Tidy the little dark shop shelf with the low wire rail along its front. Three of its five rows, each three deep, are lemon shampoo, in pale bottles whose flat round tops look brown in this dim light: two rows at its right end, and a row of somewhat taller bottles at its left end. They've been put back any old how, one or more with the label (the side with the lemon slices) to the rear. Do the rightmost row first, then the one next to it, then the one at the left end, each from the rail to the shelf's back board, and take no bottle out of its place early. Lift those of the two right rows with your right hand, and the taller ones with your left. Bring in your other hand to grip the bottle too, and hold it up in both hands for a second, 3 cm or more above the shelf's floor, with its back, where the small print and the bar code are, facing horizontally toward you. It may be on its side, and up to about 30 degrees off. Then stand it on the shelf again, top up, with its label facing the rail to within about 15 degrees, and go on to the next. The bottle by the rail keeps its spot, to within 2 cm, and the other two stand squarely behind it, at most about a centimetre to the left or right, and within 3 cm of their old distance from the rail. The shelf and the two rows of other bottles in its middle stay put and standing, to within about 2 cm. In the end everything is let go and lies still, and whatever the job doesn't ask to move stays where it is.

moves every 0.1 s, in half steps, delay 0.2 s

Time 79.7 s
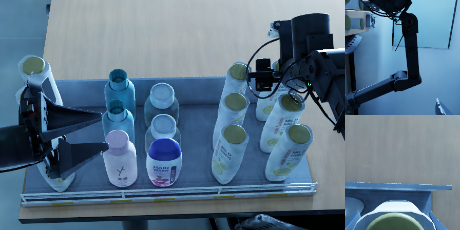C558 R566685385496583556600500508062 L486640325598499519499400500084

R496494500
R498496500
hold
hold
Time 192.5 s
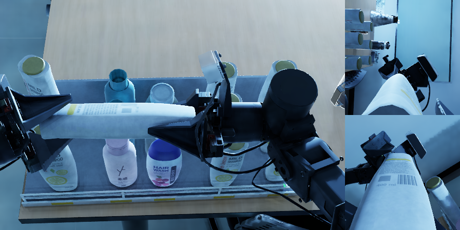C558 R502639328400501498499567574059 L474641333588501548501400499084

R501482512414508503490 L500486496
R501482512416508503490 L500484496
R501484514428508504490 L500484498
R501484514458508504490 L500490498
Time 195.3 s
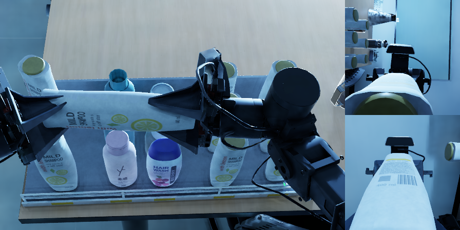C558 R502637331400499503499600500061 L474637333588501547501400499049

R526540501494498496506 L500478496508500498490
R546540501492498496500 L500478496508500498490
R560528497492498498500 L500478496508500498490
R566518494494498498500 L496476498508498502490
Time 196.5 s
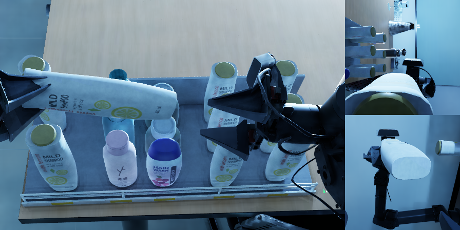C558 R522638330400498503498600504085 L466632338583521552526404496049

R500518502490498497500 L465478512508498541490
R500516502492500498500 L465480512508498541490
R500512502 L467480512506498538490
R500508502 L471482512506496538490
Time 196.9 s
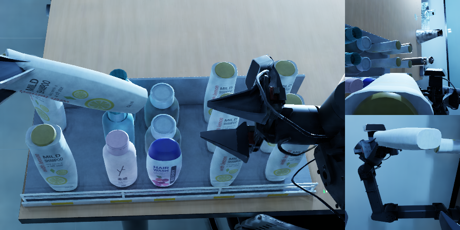C558 R522639330400499502499600501085 L458630342571542557553415496049

L473484512506496538490
L477490515506496538490
L479496517504496538490
L485508519502496538490
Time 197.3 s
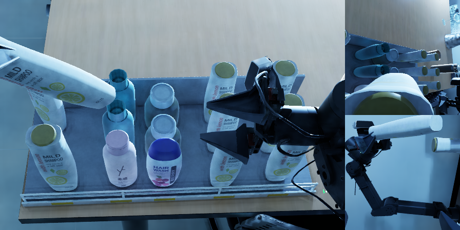C558 R522640330400499502499600500085 L451628346554558560574433498049

L489516519502496538490
L497532520500496538490
L503542522498496538490
L511550525496496536490
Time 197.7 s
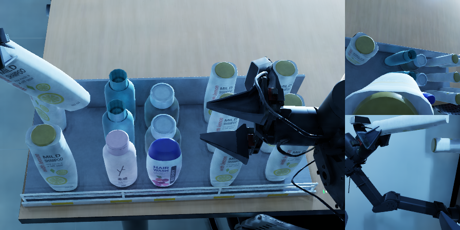C558 R522640330400499503499600500085 L448632350537570561588452501049

L514556527496496532490
L514556527496496528490
L514552527499496524490
L515554525501496522490
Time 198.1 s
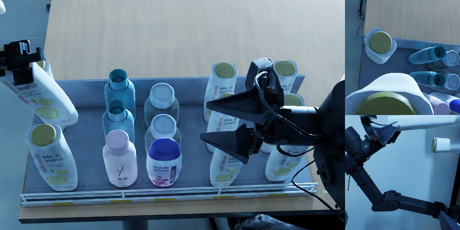C558 R522640330400499503499600500085 L449643353518581556597475505049

L515556523501496520490
L515556523501496516490
L513554523501496512490
L507528516504496506490
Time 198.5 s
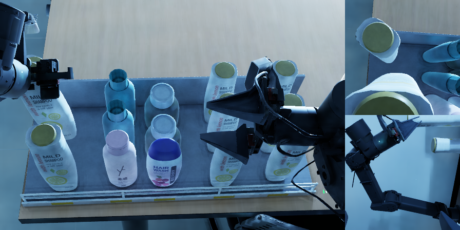C558 R522640330400499503499600500085 L453659356504586551600492506049

L503522514506494504490
L501522512506494504490
L501516510506496504490
L500510508506496502490
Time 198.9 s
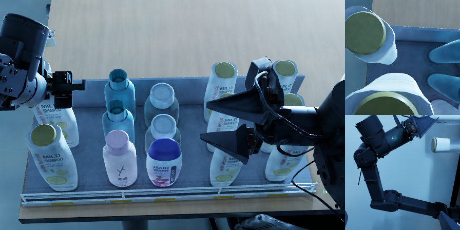C558 R522640330400499503499600500085 L454669358499587548600497506049

L500512508508496502490
L498512506506496502490
L498502506508498500490
L498494508510498499490
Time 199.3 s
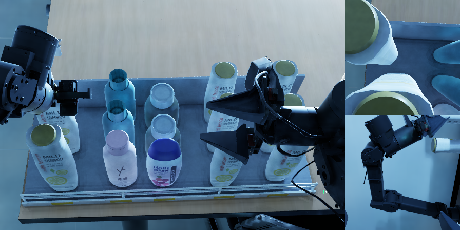C558 R522640330400499503499600500085 L455675358497588547600500507049

L498494506508498498490
L498498504506498500490
L498502504
L498502500500498500521
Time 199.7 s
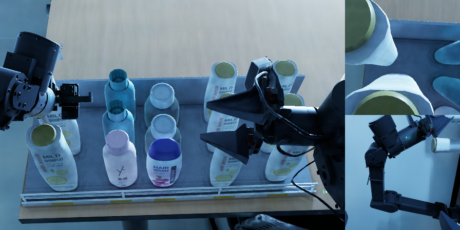C558 R522640330400499503499600500085 L455677359497587549600500507049

L498502494494500502521
L498502492494500502518
L499504490
L498502492
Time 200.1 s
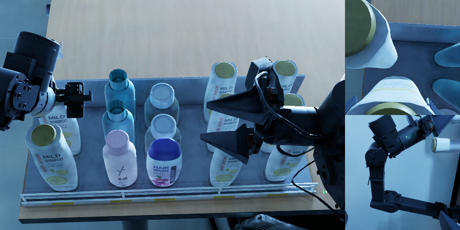C558 R522640330400499503499600500085 L455677359497587550600500507065

L498502494
L498502494
L498502494
L500502496
hold
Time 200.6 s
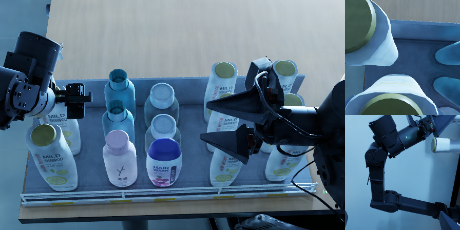C558 R522640330400499503499600500085 L455677359497587548600500507068

hold
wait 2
L500494500
L498490500
L500480500
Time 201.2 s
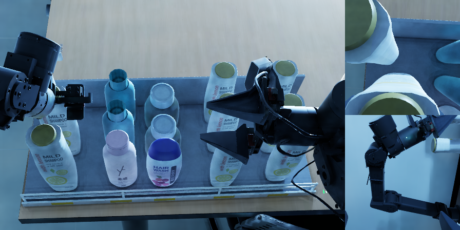C558 R522640330400499503499600500085 L455677358496588548600500507068

L500472500
L504458506500496500500
L505450510502492500500
L495448520506484500506
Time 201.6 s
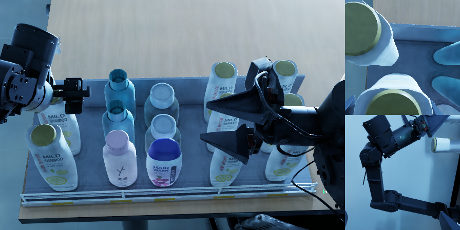C558 R522640330400499503499600500085 L455672359497587549600500507068

L482448527510474503506
L472472528510470503500
L471494522506472502500
L475504519504476502500
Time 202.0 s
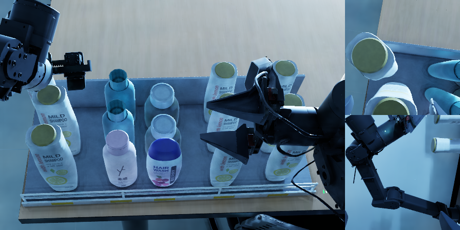C558 R522640330400499503499600500085 L455662363493585553599499515073

L481504513504484502500
L485502511504486502500
L485500513504486502500
L483500515502486502500
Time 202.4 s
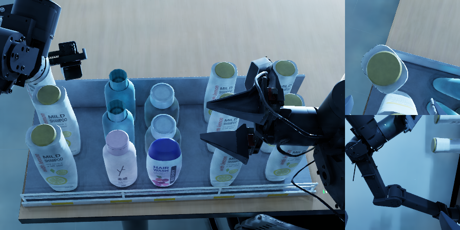C558 R522640330400499503499600500085 L451661367484583554596500529073

L483502511502486502500
L483502509500488502500
L487500509500488502500
L490502505500492502500
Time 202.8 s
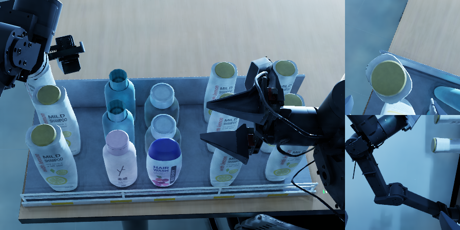C558 R522640330400499503499600500085 L449661369480582554594500535073

L492504502
L494502500
L494500500
L494500500
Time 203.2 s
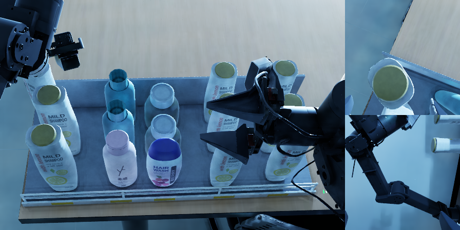C558 R522640330400499503499600500085 L449661370478582553592500539073

L494498502
L496496502
L498496500
hold
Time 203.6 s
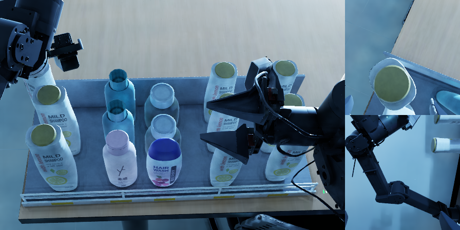C558 R522640330400499503499600500085 L448662370477582553592501539073

hold
hold
hold
hold
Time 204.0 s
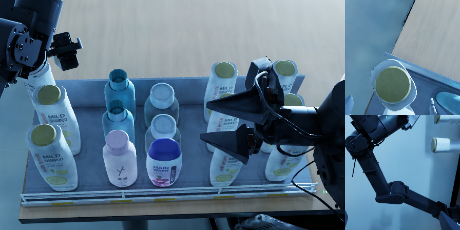C558 R522640330400499503499600500085 L448662370477581553592500540073

L498504508
L493508516
L491528524500502500500
L491550525
L497554520
L501540514
L504524508
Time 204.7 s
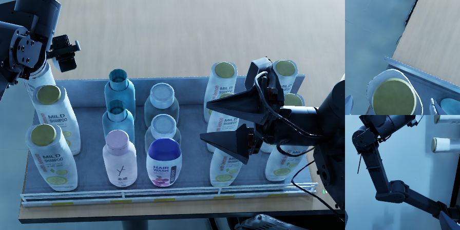C558 R522640330400499503499600500085 L445668373476582552592502540073

L504518506
L504508504500504498460
L504502502500504498460
L504500502500504498460
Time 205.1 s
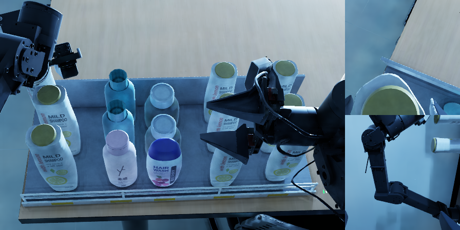C558 R522640330400499503499600500085 L445673375476581553592501540067

L502500500500502500460
L502500500500502498460
L502500502500502498460
R500498500504500500500 L502490502
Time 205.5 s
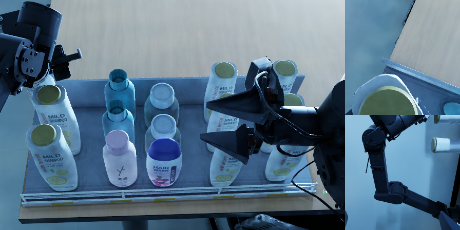C558 R522640330400499503499600500085 L445673375477581553592501539045

R500498498508500500500 L502478504504502498490
R500498498518500501500 L500454504508500498490
R500496498526500499500 L496430508514498501490
R500492498536500500500 L486418501514500501490
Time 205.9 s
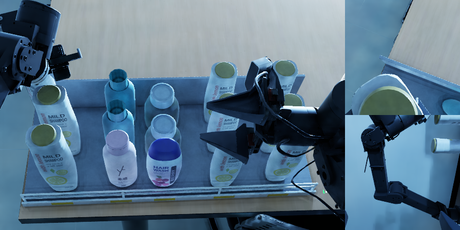C558 R522640330400499503499600502085 L446672374479582553593500538045

R500492496540500498500 L476424493512500501490
R500490496544502499500 L469430484510500501490
R500490496542502498500 L469422478514502497490
R500490498532502500500 L479428483516502497490
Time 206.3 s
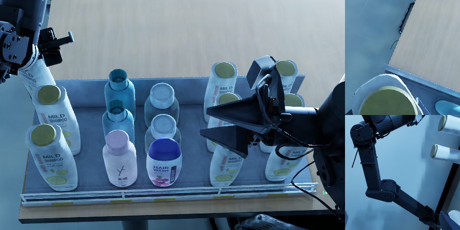C558 R522640330400499503500598521085 L444661374480579557593497537045

R502490498530500500500 L483422487520502493490
R502490496534500500500 L483422489523504489490
R500490496532500500500 L485426489521504487490
R500488494536500498500 L488416493527504482490
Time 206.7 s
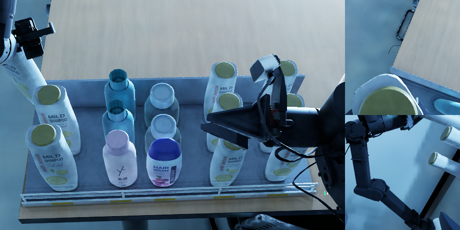C558 R522640329400500503501592540085 L440650370483576562593491536045

R500490496540500498500 L496412500532506474490
R500490496530500500500 L500430504527506480490
R500490496530502500500 L508434502525506475490
R502490496536502498500 L516438499524508467490
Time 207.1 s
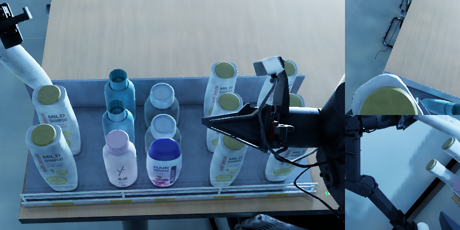C558 R522639329400500503502582557085 L437638368493570571592477531045

R502492496538502498500 L529442490522514457490
R500494498534500498500 L537440486523516455490
R500492498526500499500 L543450480519516455490
R500492498520500499500 L545460477517518455490
